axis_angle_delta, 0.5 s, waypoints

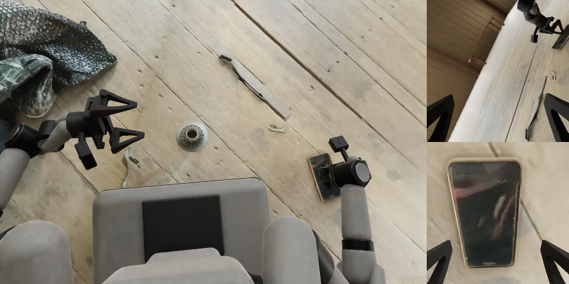R 189 -484 56, 0 -2 -100, 18 -98 2, 89. L 326 83 345, 0 -100 0, -50 -1 -86, 89. Camera 147 -33 971, 19 -8 -98, -8 -99 6

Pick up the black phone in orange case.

right position: -2.1 0.7 -2.6; rotation: 0.82 -0.10 0.56 0.8; gripper: 9.0
left position: 0.0 0.0 0.0; rotation: -0.14 -0.76 -0.63 0.1; gripper: 9.0
